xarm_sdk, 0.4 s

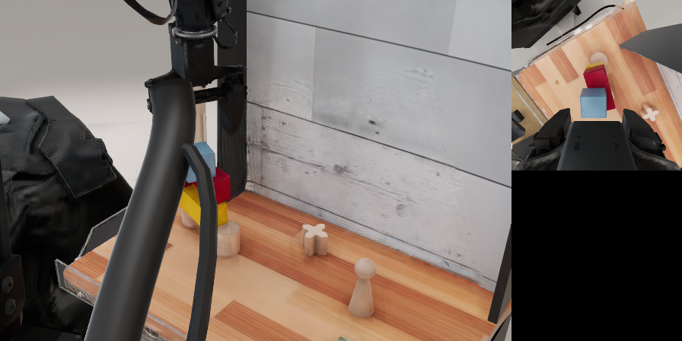R 308 104 146, 1 1 -100, 86 -51 0, 56. Camera -129 -275 435, 70 50 -51, 58 -82 0
arm.set_servo_cartesian([308.0, 104.3, 145.9, -179.9, -0.8, 59.1])
arm.set_gripper_position(850)

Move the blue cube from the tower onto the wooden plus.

arm.set_servo_cartesian([305.1, 108.5, 133.2, -179.8, -0.5, 60.7])
